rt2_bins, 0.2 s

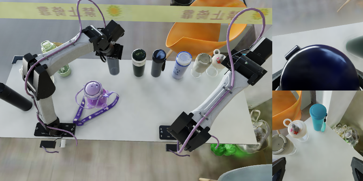R 216 -518 328, 51 -48 -72, -69 -73 0, 88. L 360 37 207, 44 -4 -89, -16 -99 -3, 71. Camera -177 -99 926, 42 1 -91, 3 -100 0

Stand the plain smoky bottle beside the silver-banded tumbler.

0 128 128 128 128 128 128 0 129 123 118 128 129 121 169
